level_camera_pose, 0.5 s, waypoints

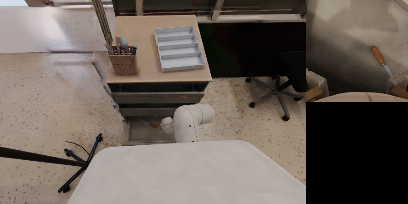R 109 1240 400, -4 96 27, -85 11 -52, 174. Camera 1454, 0 89 46, 100 0 0
R527810350496596527415511448174

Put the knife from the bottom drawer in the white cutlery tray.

R522823347484596524440510421174
